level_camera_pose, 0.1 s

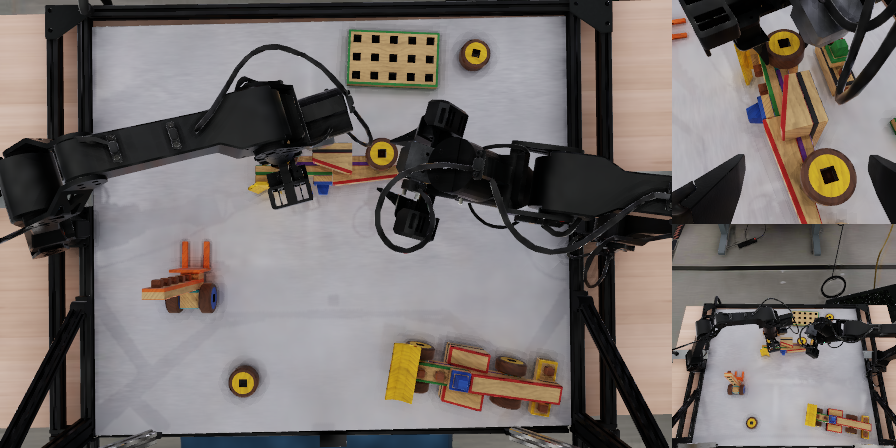R 77 681 84, -65 74 20, 27 -3 96, 65. L -87 774 116, 0 100 0, -25 0 97, 51. Camera 858, 0 100 0, 100 0 0
R519670271435574520527497596065 L478694279500600500475500597051

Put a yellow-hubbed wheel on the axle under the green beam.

R519670271435574520527497596066 L478696279498600500475499597010
